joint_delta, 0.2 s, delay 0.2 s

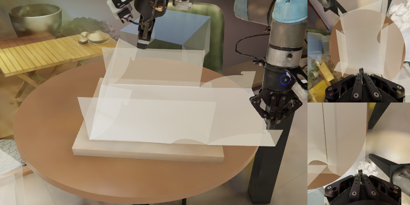R joints 137 -76 111 -131 -85 -38, 259 205 96, 1 14 -99, -100 7 0, 0. L joints 66 -81 94 -121 -105 -23, 594 102 284, 17 -37 -91, 9 93 -36, 0. Camera 589 906 604, -3 -85 -52, -100 3 1

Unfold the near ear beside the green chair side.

R518550472475497518499 L500545465495471500499
